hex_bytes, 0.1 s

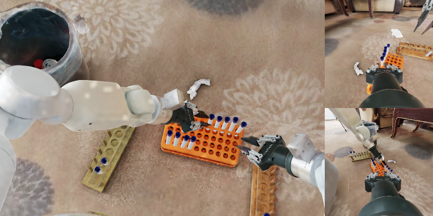R 205 1005 316, -53 71 46, 65 0 76, 24. L 136 1138 426, 70 71 12, 17 0 -99, 24. Camera 1212, 0 92 38, 100 0 0

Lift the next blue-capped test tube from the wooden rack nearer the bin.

800800800800800800C0B7F47EB6DC7EA7B5830BFE
